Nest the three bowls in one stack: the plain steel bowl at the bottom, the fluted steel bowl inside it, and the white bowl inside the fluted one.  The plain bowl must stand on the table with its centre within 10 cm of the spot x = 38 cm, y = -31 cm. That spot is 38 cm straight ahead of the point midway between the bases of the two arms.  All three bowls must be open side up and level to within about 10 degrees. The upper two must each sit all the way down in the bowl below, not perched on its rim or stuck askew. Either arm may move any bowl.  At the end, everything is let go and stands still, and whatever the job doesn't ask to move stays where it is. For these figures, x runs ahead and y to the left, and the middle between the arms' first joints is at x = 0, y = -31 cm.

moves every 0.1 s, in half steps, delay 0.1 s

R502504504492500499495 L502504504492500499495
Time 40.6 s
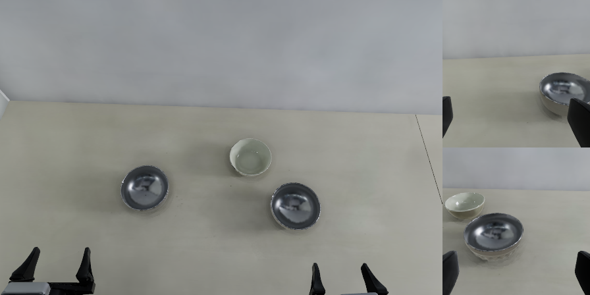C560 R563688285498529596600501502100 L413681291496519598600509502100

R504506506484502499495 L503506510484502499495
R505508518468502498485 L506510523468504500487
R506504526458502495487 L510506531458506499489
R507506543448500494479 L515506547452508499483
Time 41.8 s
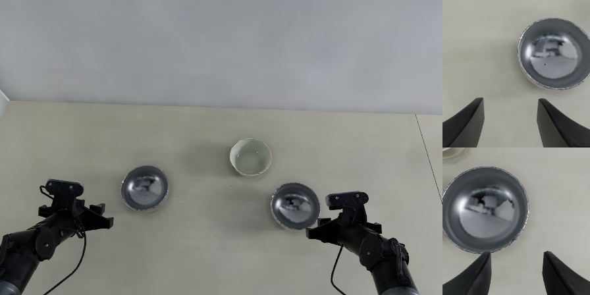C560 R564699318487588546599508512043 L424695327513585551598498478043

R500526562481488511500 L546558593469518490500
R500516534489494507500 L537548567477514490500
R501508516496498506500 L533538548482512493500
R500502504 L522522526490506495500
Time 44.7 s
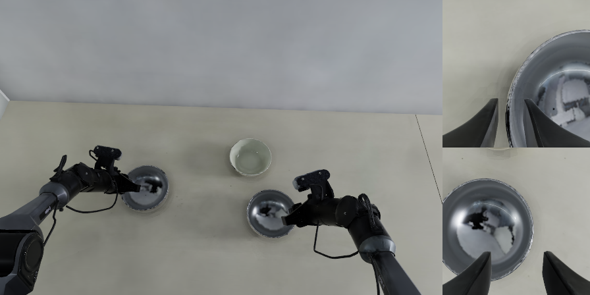C560 R548702321475590535593513534043 L429720348522590537595488471021

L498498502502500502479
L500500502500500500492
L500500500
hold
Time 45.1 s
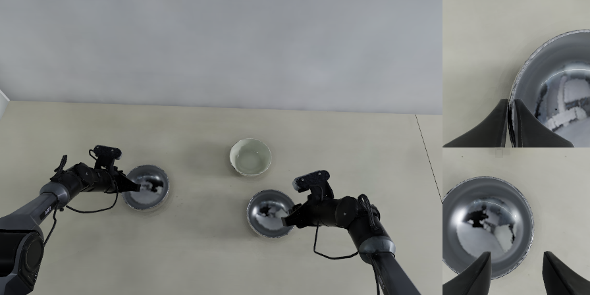C560 R548702320475590535593513534043 L429720348522590537595489471005

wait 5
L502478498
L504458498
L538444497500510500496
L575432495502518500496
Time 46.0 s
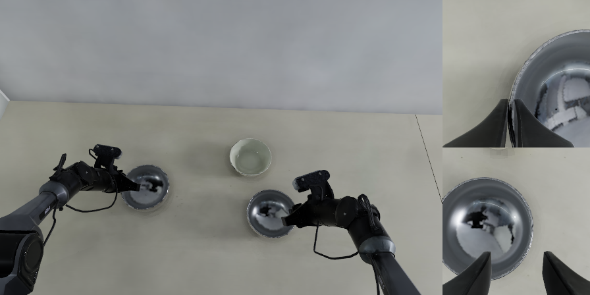C560 R548702321475590536593513534043 L430718348522591535595489470005

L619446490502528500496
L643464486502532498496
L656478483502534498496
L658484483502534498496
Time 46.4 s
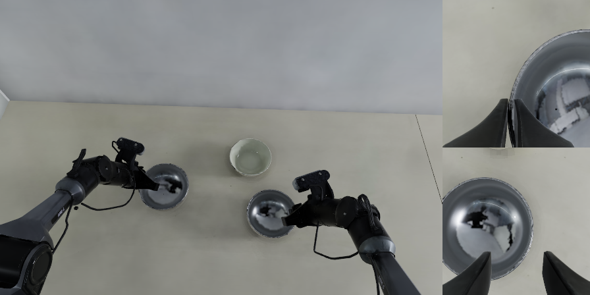C560 R548702321475590536593513534043 L452711347528590532588489453005

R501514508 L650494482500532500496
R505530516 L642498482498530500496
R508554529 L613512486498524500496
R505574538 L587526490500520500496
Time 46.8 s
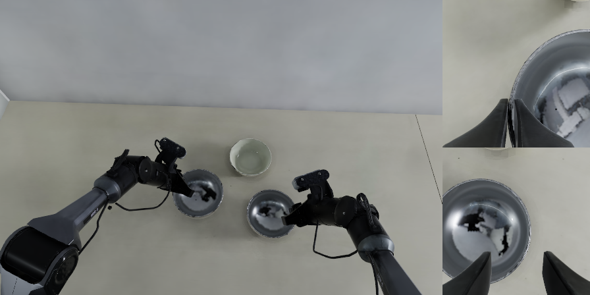C560 R548707323475590536593512535043 L478712343534591525576489436005

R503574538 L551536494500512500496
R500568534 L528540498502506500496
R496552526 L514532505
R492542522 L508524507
